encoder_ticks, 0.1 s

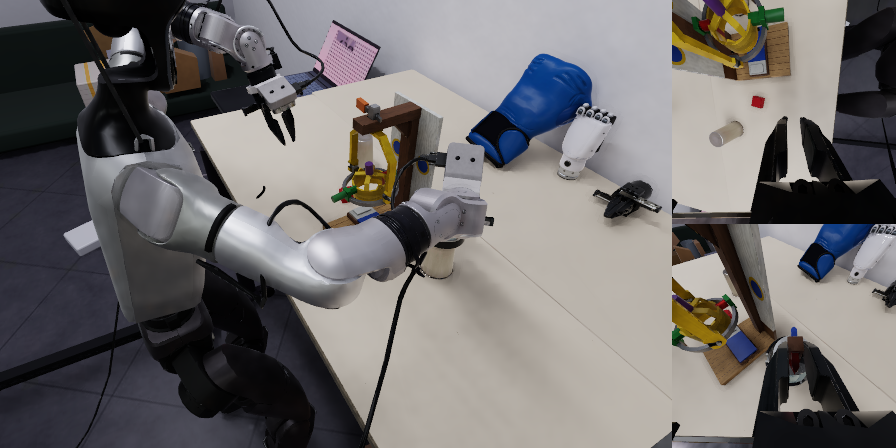R joints -66 -62 46 28 56 25 45, 415 -155 161, 57 65 -50, 75 -66 0, 16. L joints -133 86 -111 -32 -58 41 -47, 249 125 186, 20 -31 -93, -98 0 -21, 14. Camera -11 -546 585, 36 67 -65, 88 -48 -1
1294,1346,2568,2365,2690,2330,2555,16,538,3022,782,1683,1383,2515,1518,14

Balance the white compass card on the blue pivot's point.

1314,1342,2561,2339,2695,2323,2535,0,538,3022,782,1683,1383,2515,1518,14
